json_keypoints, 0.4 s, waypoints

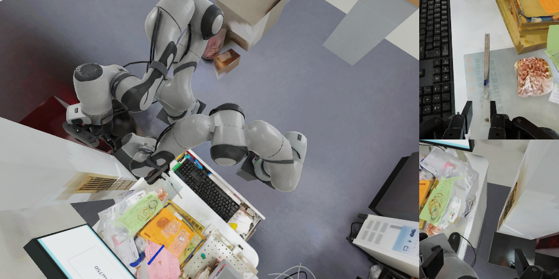R 349 -358 396, 48 -2 -88, 3 -100 4, 88. L 343 -160 43, 17 50 -85, 94 -34 -1, 26. Camera 270 86 1169, -21 -13 -97, -53 85 0
{"right": {"points": [291.2, -355.8, 500.8, 347.5, -304.2, 393.7, 350.6, -411.9, 397.8]}, "left": {"points": [322.3, -220.3, 144.1, 364.7, -167.7, 42.3, 321.6, -152.0, 42.7]}}

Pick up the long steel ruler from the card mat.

{"left": {"points": [326.1, -223.5, 114.9, 369.0, -171.5, 13.1, 325.8, -156.0, 13.1]}}
